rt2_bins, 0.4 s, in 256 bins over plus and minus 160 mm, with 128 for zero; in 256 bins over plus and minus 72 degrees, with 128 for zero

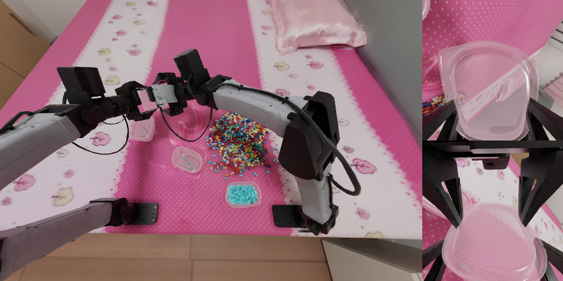R 391 205 174, 18 88 -44, 70 20 69, 91. L 384 246 168, 70 -42 -57, 69 22 69, 74. Camera 54 14 552, 40 1 -92, 1 -100 0

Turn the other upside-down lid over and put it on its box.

0 129 128 128 128 128 128 52 128 128 128 128 128 128 73
